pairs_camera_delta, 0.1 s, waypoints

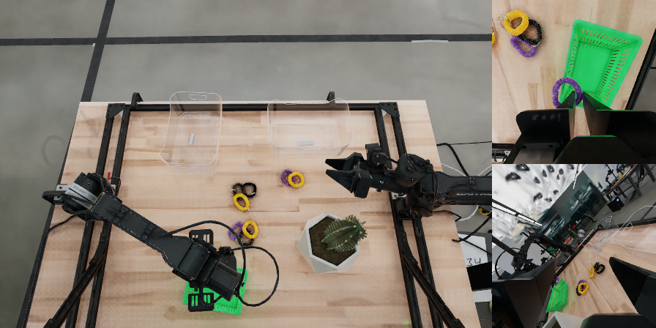R 217 9 888, -97 -22 12, 19 -32 93, 80. L -107 281 888, 1 40 92, 5 91 -40, 10. Camera 1024, -2 -41 -91

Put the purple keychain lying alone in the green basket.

R: position x=+0 y=+0 z=+0 | L: position x=-8 y=+22 z=-5 rotation rx=-0.3 ry=+1.2 rz=+5.0 grip=-10
